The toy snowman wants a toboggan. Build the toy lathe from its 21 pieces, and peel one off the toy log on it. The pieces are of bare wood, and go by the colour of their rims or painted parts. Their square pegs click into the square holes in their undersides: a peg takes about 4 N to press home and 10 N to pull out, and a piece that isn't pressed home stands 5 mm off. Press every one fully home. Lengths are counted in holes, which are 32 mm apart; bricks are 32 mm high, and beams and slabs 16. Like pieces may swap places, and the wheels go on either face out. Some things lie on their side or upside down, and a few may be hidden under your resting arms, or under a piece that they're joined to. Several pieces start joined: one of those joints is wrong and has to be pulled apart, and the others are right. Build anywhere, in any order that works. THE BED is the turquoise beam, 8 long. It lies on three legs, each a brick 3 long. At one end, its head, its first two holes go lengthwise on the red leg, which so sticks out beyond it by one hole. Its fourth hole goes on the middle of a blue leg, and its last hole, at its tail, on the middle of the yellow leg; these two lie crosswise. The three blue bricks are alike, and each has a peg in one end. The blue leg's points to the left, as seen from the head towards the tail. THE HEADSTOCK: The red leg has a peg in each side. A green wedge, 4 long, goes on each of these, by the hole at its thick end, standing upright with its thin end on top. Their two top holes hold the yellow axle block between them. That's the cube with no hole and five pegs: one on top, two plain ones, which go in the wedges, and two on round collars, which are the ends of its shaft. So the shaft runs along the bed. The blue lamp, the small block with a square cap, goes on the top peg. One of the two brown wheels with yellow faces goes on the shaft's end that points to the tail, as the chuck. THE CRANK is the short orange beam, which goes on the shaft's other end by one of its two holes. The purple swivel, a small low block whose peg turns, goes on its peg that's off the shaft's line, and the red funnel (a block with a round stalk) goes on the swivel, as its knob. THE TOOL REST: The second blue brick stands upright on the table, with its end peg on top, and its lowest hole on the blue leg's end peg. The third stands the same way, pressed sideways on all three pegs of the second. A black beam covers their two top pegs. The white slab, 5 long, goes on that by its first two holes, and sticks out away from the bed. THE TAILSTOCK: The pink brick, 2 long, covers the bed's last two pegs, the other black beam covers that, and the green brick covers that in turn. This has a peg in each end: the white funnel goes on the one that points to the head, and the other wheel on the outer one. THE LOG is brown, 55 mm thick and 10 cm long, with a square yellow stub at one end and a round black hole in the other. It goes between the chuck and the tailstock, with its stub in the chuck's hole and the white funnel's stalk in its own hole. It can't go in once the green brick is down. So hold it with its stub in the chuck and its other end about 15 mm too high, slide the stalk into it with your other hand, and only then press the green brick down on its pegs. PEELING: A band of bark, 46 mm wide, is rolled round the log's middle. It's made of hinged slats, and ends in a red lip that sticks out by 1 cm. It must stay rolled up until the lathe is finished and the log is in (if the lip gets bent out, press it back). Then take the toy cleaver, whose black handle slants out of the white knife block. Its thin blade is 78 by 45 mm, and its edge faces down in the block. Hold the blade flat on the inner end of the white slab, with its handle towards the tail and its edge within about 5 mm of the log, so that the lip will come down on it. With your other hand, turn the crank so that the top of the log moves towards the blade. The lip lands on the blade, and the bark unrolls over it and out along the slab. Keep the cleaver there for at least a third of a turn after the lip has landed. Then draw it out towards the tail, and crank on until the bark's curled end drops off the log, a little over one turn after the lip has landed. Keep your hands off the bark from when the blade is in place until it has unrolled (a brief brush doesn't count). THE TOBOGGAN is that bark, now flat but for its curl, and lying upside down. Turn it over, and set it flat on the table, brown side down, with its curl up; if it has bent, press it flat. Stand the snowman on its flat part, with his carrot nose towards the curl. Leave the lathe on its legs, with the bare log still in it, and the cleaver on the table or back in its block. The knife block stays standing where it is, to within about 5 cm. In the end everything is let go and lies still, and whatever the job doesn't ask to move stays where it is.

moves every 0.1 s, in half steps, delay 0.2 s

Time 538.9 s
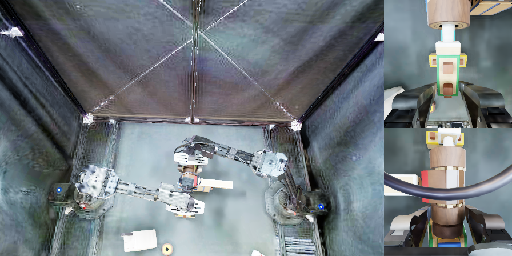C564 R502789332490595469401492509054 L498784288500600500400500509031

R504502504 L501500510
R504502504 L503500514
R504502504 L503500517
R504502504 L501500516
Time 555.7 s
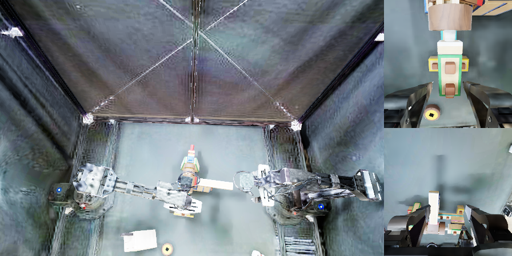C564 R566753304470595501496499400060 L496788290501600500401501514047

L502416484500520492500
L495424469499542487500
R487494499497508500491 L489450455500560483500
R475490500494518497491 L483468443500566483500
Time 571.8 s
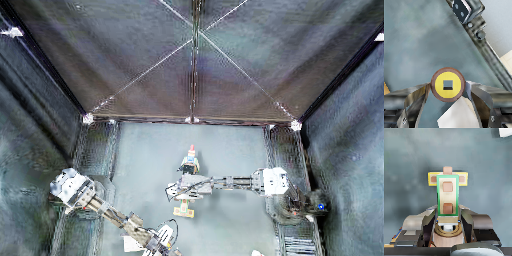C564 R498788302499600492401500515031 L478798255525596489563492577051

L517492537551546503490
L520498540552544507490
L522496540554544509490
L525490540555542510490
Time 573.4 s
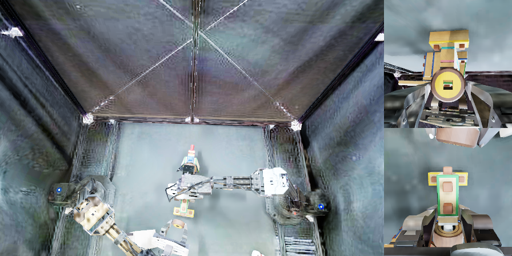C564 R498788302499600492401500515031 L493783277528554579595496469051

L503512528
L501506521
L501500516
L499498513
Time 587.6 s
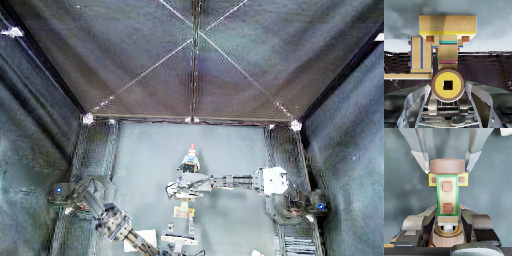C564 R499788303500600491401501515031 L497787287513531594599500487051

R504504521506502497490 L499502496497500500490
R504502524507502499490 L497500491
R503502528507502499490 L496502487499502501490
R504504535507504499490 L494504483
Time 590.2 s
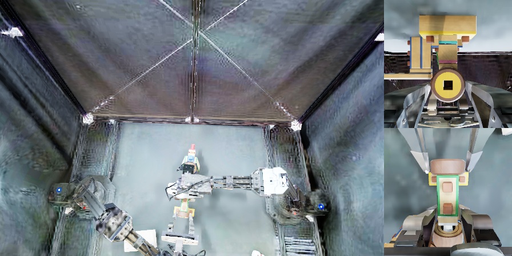C564 R499788303500600493401501514031 L497787287512531594599500488055

R500500506
R500500506
R501500504
R500498506 L499494487
R500500506 L497490475
R500500506 L496486465
R500502506 L496488462
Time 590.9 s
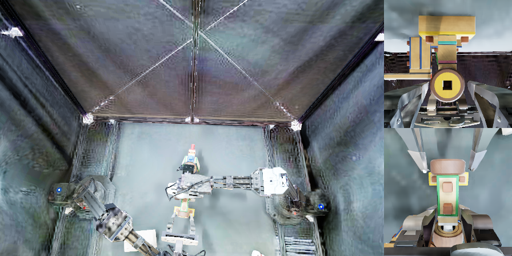C564 R499788303500600493401501514031 L497787286511531594599500488060

R500498506 L496488462
R501500504 L496486462
R501500504500502500518 L497490475
R500500506500502500518 L497494489
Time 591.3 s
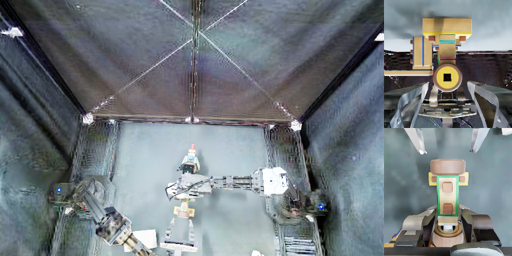C564 R499788303500600493401501514031 L496785280511531594599500488060

R500498506500500500515
R501498504
R503496506
R503494503
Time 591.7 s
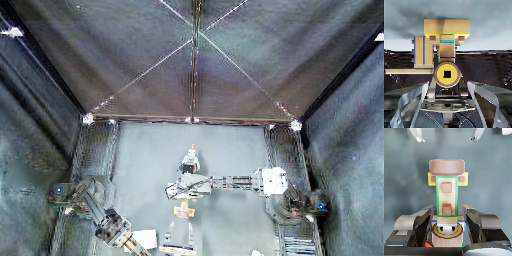C564 R498789303500600493401501514047 L495784278512531594599499488060

R501494504
R501478507 L501486490500500500475
R501466507 L500476480500500500475
R506442509 L499434479500500497487
R507424510500498503500 L496398482499502496500
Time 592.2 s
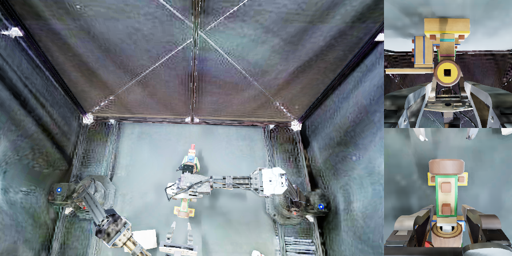C564 R498788303500600493401501514047 L495783277511531594599500488043

R532404510503476509500 L478386472490504470500
R559386509504454516500 L461380460482506445500
R582388506506442517500 L445406453476506433500
R595406508507440516500 L440432450475508435500
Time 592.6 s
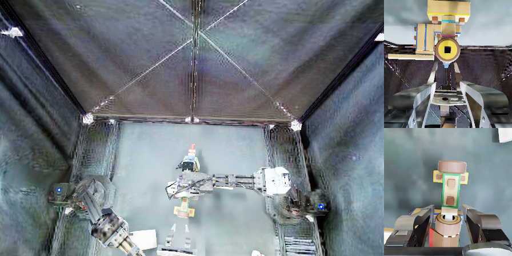C564 R501777303499600493400499503047 L494770273514532594599491488036

R600422505507438516500 L438450457471506436500
R605432504508438514500 L437456464468506436500
R607440504511438514500 L434460470464504438500
R609450505511438514500 L432464474461504440500
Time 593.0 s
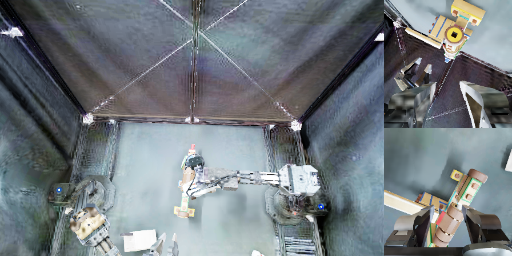C564 R516761303491599495408489463047 L484759264531536588586450490036

R607464504513438513500 L431470478458502443500
R610472504513438513500 L432474480457502445500
R610484504514438511500 L431478487454500447500
R607492504517438511500 L431484490451500450500
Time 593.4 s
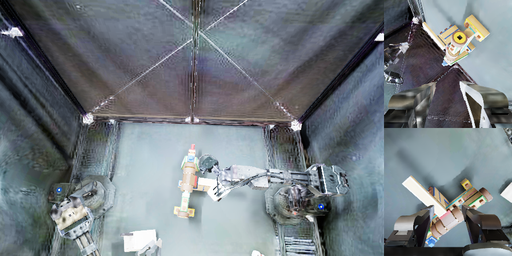C564 R534752303482598497432486428047 L472754259547541578561421505036

R603504505517442509500 L432488494448498453500
R599510503517444509500 L434492498447498454500
R585518503516452507500 L434498504444496457500
R571522500513458504500 L435502505444494460500
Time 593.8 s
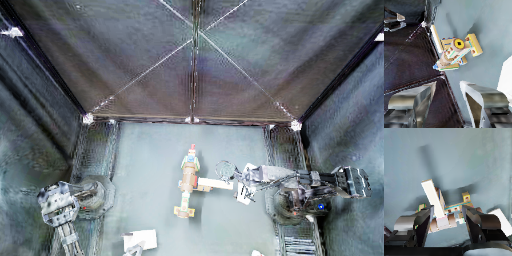C564 R552749303474597499467490406047 L460752257560547565534412532036

R554524500510468501500 L435508508441494466500
R541522502508474500500 L438512511441494468500
R524520502504486499500 L441516514438492471500
R511516500501494496500 L442522515438490474500
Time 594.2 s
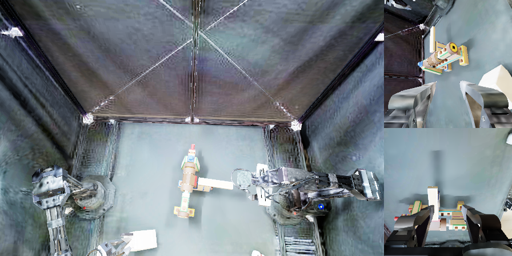C564 R564751304469595500492498400047 L448752257570552550511424564036

R503514500 L446526519438490477500
R501514499 L448530521439490481500
R501514501 L449536522438488485500
R501514499 L450540524436488490500
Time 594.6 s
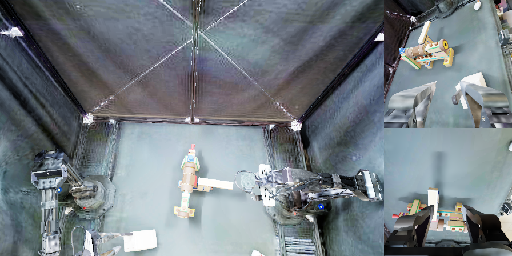C564 R566751304468595501497500400047 L439754260575556535496452587036

R501514499 L462564521448490493500
R501514499 L473586518459492495500
R501514499 L496576513480496500500
R501514499 L513554510
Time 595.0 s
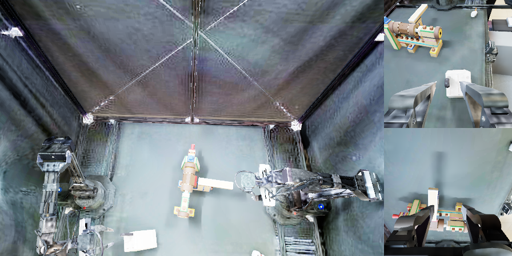C564 R566751304468595501497500400047 L430762264578561515484495599036

R501514499 L520536509
R501514499 L523528509
R500510500 L516520507
R500508500 L508516506
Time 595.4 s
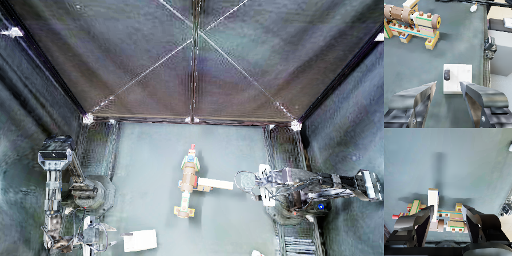C564 R566752304468595501497500400047 L431770265577562511484503599036

R501504501 L506514506506500497500
L506512506506500497500
L504512504506500497500
L503512506506500497500
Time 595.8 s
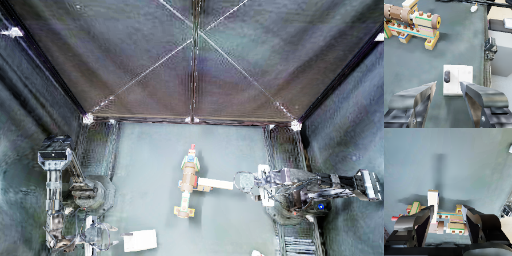C564 R566753304470595501497500400047 L432771265578562511484503599036

L503512506
L501512504506500500500
L501512504
L503512503
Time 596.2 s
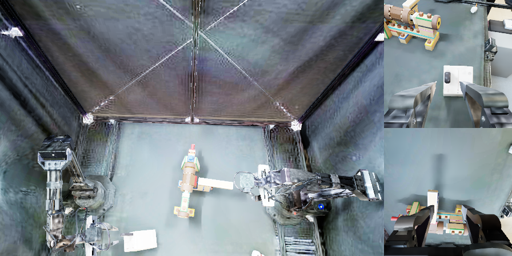C564 R566753304470595501497500400047 L432771265578562511484503599036

L503512503
L501510504
L503510506
L503510503507500499500
L501510504
L501512504
L503512503
L503510503
L503512503
L501512504
L501512504
L501512504
L503512503
L503510503
L501510504
L503508503
L503508503
L508514506
L516518504
L523524506
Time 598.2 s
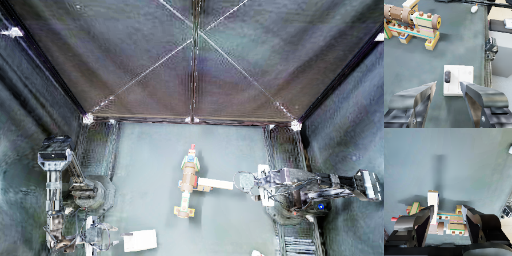C564 R566753304470595501497500400047 L432771265578562511484503599036

L524524507
L520522506
L516520507
L516520507
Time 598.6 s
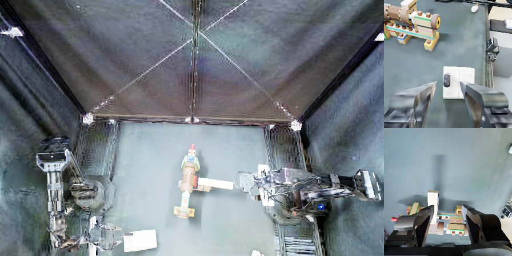C564 R566753304470595501497500400047 L435773265578562511484503599036

L516518507
L516518507
L514518506
L510514504
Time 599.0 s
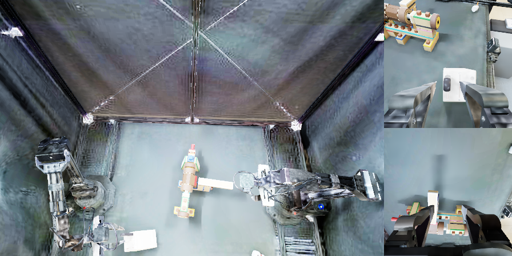C564 R566753304470595501497500400047 L438775266578562511484503599036

L506512506
L503510506
L503512506
L503510506
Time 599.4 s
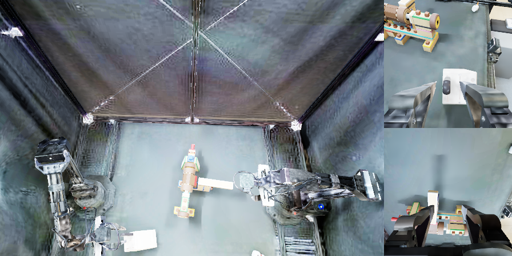C564 R566753304470595501497500400047 L439776266578561511484502599036

L503510506
L503508506
L503508506
L503510506
L503510506
L503508506
L503510506
L503510506
L503510506
L503510506
L503510506
L503508506
L503508506
L503510506
L503508506
L503508506
L503510506
L503508506
L503508506
L503510506
L504510507
L503508506
L503510506
L503510506
L503508506
L503508506
L503508506
L503508506
L503508506
L503508506
L503508506
L501508504
L503508506
L503508506
L503508506
L503508506
L503508506
L501508504
L501506504
L501506504
L501506504
L501506504
L501506504
L501506504
L501506504
L501506504
L501504501
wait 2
L500500503
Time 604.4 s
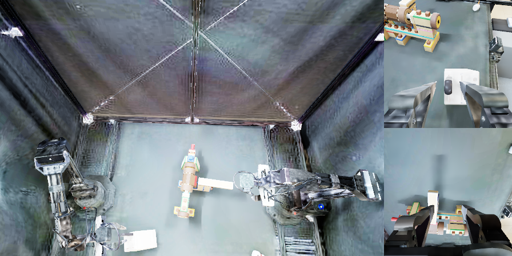C564 R566753304470595501497500400047 L439777266578561512484501599036

hold
L500498503500500500464
L500498503500500500464
L500500503500500500478
L500500503500500500490
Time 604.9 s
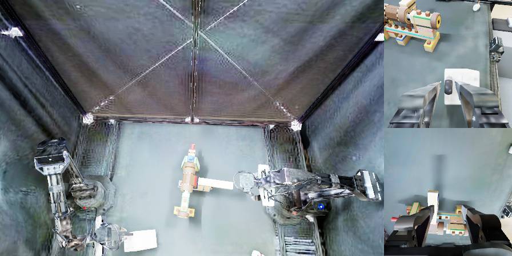C564 R566753304470595501497500400047 L439777266578561513484500599016

L500498503500500500490
L499498501500500500490
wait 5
R484502504496510501500 L493486499
R469502508491518503500 L486476497
R440504519486534506500 L473454493
R421500528483544508500 L462436487
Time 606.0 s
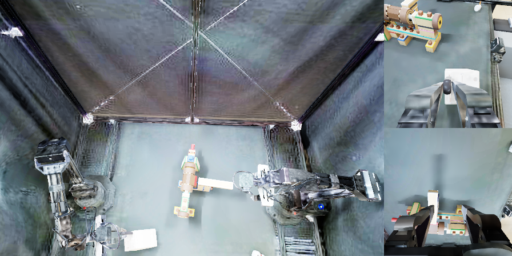C564 R565754304470596500494498400047 L438776267578561514483500599010

R405504540479552510500 L453422484
R396506552477556511500 L449416483
R396510563477560511500 L458400486
R398514570477560511500 L466386486
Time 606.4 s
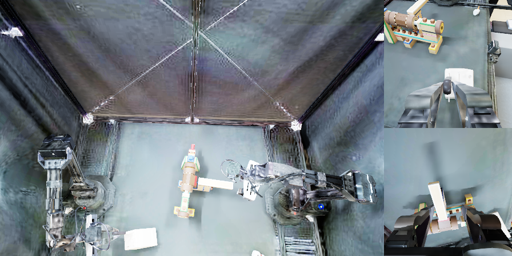C564 R552756310468595498467487407047 L432766267578561514483499599010

R403516579476560513500 L519390482516496496490
R407518586477560514500 L564400474534492492490
R416522594480560514500 L605426475550484490490
R422526600480560514500 L622444481555480490490
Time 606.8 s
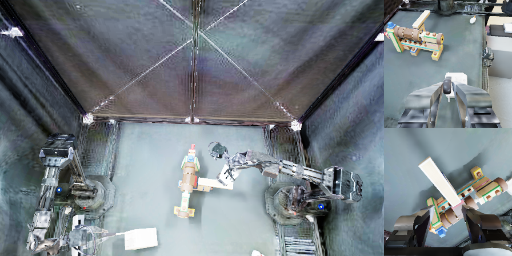C564 R535762322464593497435472429047 L430748264579559518484492598010

R429528607480560514500 L633460490558480496490
R436528614482562515500 L637468500559478500490
R447532620482562515500 L644476518558476507490
R454536624482560515500 L647482529558474510490
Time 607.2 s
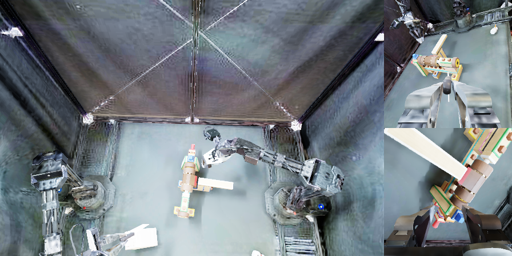C564 R523770340458591499416461463047 L451739262577545546474457586010

R462538619484556515500 L644490546555472516490
R468538613487552515500 L640496556552472519490
R473526575493534513500 L631502573549472522490
R476512541499516510500 L625506584545470523490
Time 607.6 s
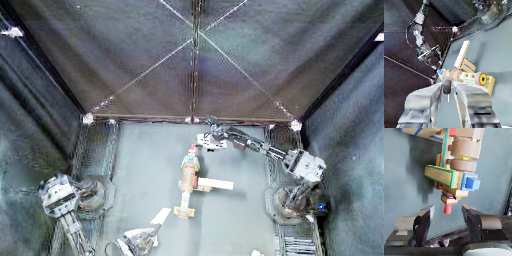C564 R516780360453588504412453502047 L475738268564529571470425558010

R477500517503504506500 L617510596542470526490
R479494510506500506500 L610512603539470526490
R483484506506500506500 L598522608535468527490
R486478500506498506500 L590526611532470527490
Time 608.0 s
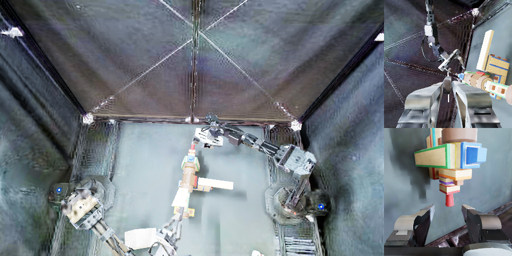C564 R513787368452588506414452514047 L497742282545515588479406526010

R489476500504498504500 L580546604527472524490
R489476500503498506500 L574564595522476520490
R490474501504498504500 L558584556511486509490
R490474501506498506500 L544596524504494499490
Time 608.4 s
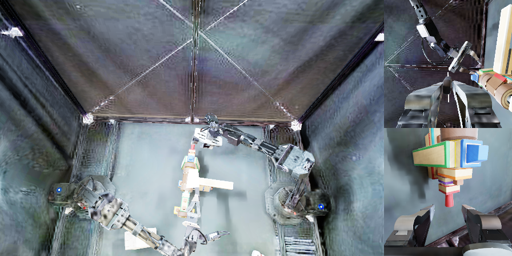C564 R513788368452587507414452515047 L512752301526502596498400503010

R492474500506498506500 L528570500499500493490
R492476500504498504500 L516542493497502491490
R493476499504498504500 L507516496496502490490
R492474500504498504500 L506506497496502490490
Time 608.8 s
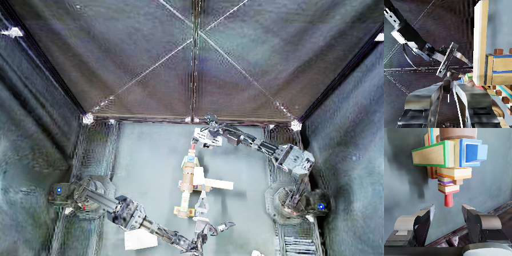C564 R512788368452587507414451515047 L519769307521499598504400498010

R492476500504498504500 L503496497494502491490
R492474500504498504500 L503492497496502493490
R492474500504498504500 L503488497497502491490
R491474503504498504500 L503486497497502491490
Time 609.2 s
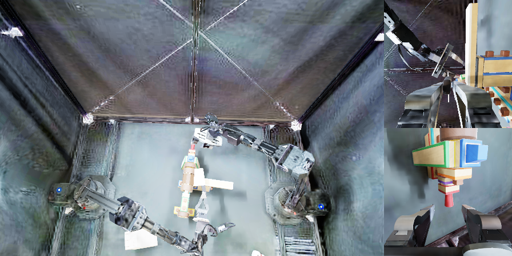C564 R512788368452587507414452515047 L520773307521499598503400498010

R493476501504498504500 L503484497497502491490
R492476500504498504500 L503486500497502494490
R492474500506498506500 L503486497497502494490
R492476500506498506500 L503486497497502494490
R492474500504498504500 L501486499497500494490
R493476499504498504500 L501486499497500494490
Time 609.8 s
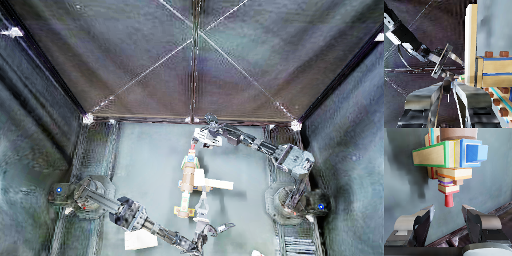C564 R512788368452587507414452515047 L520773307522499598502400499010

R493476499504498504500 L501484499499500493490
R492476500504498504500 L501484496499502493490
R492476500504498504500 L501484496497502491490
R492474500504498504500 L503484497496502493490
R492474500506498506500 L503484497496502493490
R492474500506498506500 L501482499497500494490
R492474500504498504500 L501482499499500493490
R493474499504498504500 L501482499499500493490
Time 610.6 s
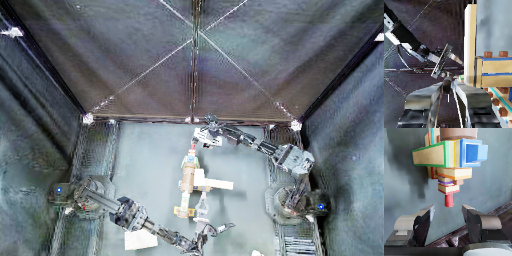C564 R512788368452587507414452515047 L520773306522499598502400499010

R493476499504498504500 L501482496499502493490
R493476501504500504500 L503482497497502491490
R492476500504498504500 L503484497496502493490
R492474500506498506500 L501484499496500493490
R492474500506498506500 L501482499497500491490
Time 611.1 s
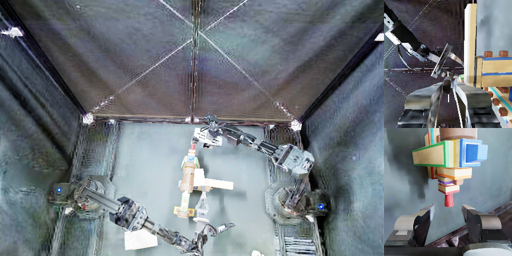C564 R512788368452588507414452515047 L520773307521499598502400499010

R493476499504498504500 L503480497497502491490
R493476499504498504500 L503482497499502493490
R493476499504498504500 L503482497499502493490
R492484497504498504500 L503482497499502493490
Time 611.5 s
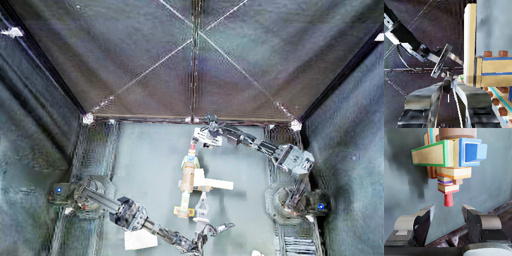C564 R512788369452587507414451515047 L520773307521499598502400499010

R490492499504498504500 L503482497496502493490
R486506497504498504500 L503482497496500493490
R484516496504496504500 L501482499497500491490
R490512496 L501482499497500491490
R490510496 L503482497497502491490
R489506497 L501482496499502493490
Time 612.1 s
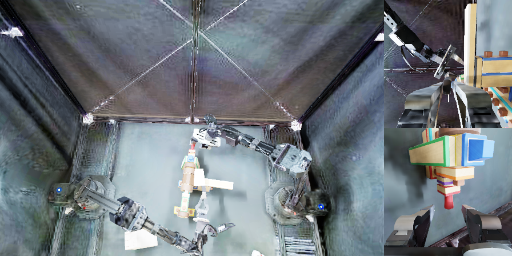C564 R511792369451587508414451515047 L520773307521499598502400499010

R486506497 L503482497497502491490
R490498496 L503482497496502493490
R490494496 L503484497497502494490
R489494497 L501482499496500493490
